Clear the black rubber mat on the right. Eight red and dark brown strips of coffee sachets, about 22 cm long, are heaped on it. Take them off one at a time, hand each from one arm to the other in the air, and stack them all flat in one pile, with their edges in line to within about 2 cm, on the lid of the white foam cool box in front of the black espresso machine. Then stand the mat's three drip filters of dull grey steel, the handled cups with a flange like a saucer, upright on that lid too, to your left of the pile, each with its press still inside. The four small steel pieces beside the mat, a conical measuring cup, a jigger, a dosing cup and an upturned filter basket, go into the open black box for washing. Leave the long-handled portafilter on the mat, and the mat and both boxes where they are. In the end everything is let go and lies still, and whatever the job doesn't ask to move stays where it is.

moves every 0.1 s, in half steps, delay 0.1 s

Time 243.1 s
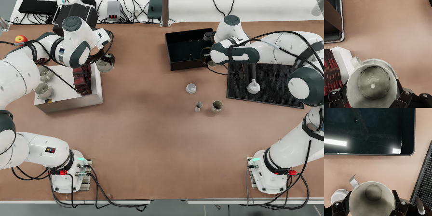C567 R561761435496600508598502519070e614639337 L414728412505597524598499483076e370627291

R497504560498502494490 L408442507500474500490
R497504560498502494490 L402452499500474500490
R499506560498500494490 L400458495500474500490
R499506560498500492490 L398468489502474502490
R499506560498500492490 L396476483502474502490
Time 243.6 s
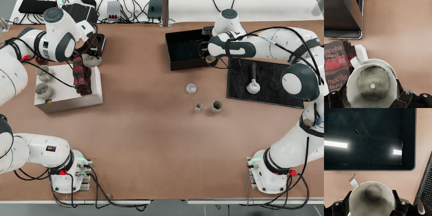C567 R558760443496600508598503518070e612643342 L398720414503597524600498495076e368627285

R499506562498500492490 L394482477502474502490
R499506562498500492490 L392486470502474502490
R499506562498500492490 L390488468502474504490
R499506562498502492490 L390488468502474504490
R499506562498502492490 L388488468502474506490
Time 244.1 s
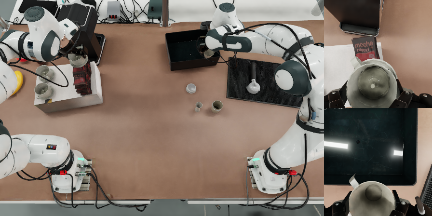C567 R556760452495600507598503518070e610648348 L381719412501597523600497509076e367628281

R499508562500502492490 L386488470502474506490
R499508562500500492490 L386488470502476506490
R499508562500500490490 L386488470502476506490
R501508562500500490490 L388492468502476508490
R499508562500500490490 L388496468502476508490
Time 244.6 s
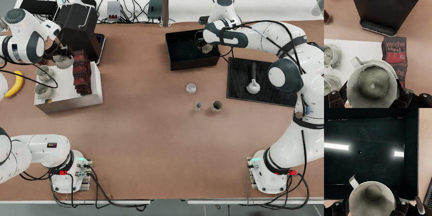C567 R554759460495600507598504517070e608653354 L364719409498597523597496522076e367628277

R499508564500500490490 L402518469502478508490
R499510564500500490490 L414538473502480506490
R499510564500502490490 L440562479504486506490
R499510564500502490490 L458578487504490506490
R499510562500502488490 L474588494504494508490
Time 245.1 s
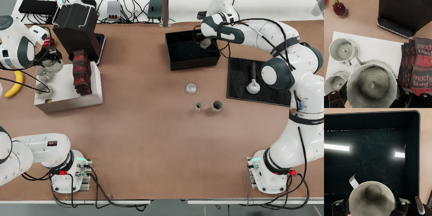C567 R552759469494600506599505516070e606661360 L350725405496597522595497532076e368629276

R497510562502500488490 L480592500502496508490
R499510550502500488490 L480568506502496508490
R499510544502500488490 L480562508502494506490
R501508540502500488490 L480552510502494506490
R503506536502500488490 L480548508502494506490
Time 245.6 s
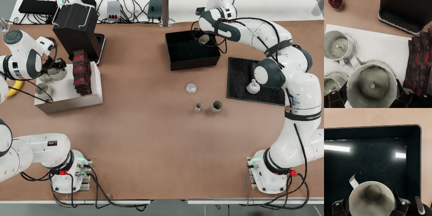C567 R550760476494600506599505516070e604670365 L350739404495597523595497531076e367628281

R506506534502500488490 L482542506502494506490
R506508528502500488490 L482538506502494506490
R506508524502500488490 L482532508502494506490
R506508520504500488490 L482526508502494506490
R508508518504500486490 L484524508502494506490
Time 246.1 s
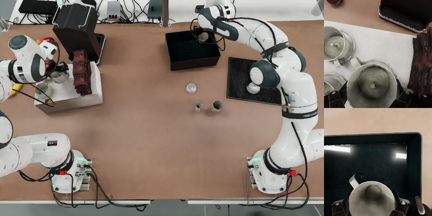C567 R549760480493600506599506516070e603676368 L350746404495597522595497532076e367627285

R508506516502500486490 L484522506502494506490
R510506516502500486490 L484522506504494506490
R510506516502500486490 L484522506504494506490
R510508514504502488490 L484516506502494506490
R510508512504502488490 L486510504502494506490
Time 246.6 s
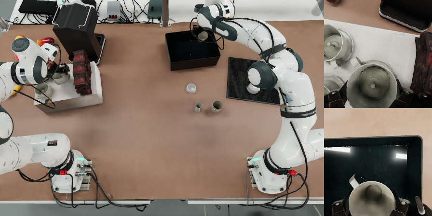C567 R549760482493600506599506516070e602679369 L349749404495597523595497532076e366627288

R512508510502500486490 L486506506502496506490
R510506508502500486490 L486502508504496506490
R510506508502500486490 L486502508504496506490
R508506508504500488490 L486502506502496506490
R506506506504502492490 L488504504502496504490
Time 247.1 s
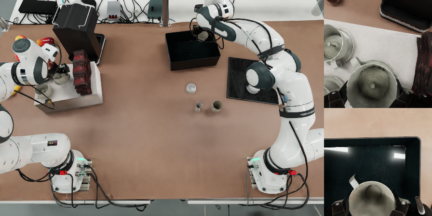C567 R549760482496600506599503517070e601681369 L349750404494597523595498532076e366627289

R506502504 L492504502
R506498502 L496502502
R504496502
R502496500
hold
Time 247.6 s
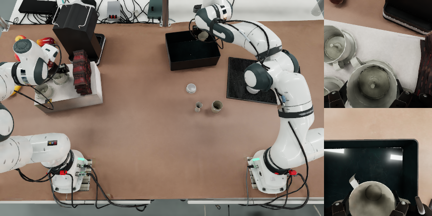C567 R550761483499600508599499516070e600682369 L347751405492597523594500534076e366627290

hold
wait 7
R502522498 L500514500
R502542500 L500530500
R502568500 L500538498
R498588506 L500544498
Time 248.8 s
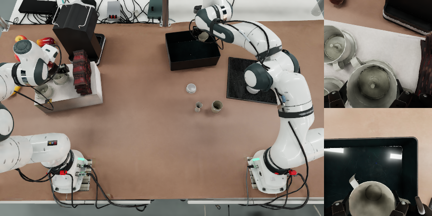C567 R551763483500600506599499515070e600683370 L347752405492597524594499534076e366627290

R496600508 L500542500
R496604510 L498538502
R496598510 L498526502
R496592510 L498518502
R496572512 L498510500
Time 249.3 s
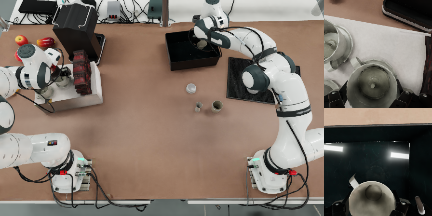C567 R551780482500600505599499516070e600688371 L348757405492597524594499533076e365626295

R498554512 L498506500
R498540512 L496504500
R498530514 L496504500
R498520514 L498504500500498500514
R498514514 L500504500500498500514
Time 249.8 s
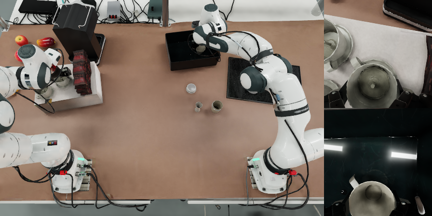C567 R551789481499600505599500516070e600692372 L347758405492597524594499534076e365626295

R498510516 L500504500500500500514
R498506516 L502504500498500500509
R498506516 L502482500
R498506514 L502460500
R498506510502500500520 L502432498
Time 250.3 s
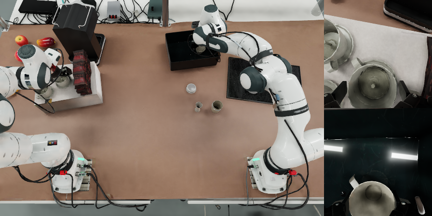C567 R551790482499600506599500516070e600693372 L347758405492597524594499534090e365626295

R500504508502500500520 L502406494
R498502504500500500520 L506390480498504500500
R500500502500500500515 L510382468498506498500
R500478500 L515386450498510496500
R500456496 L521394438496516496500
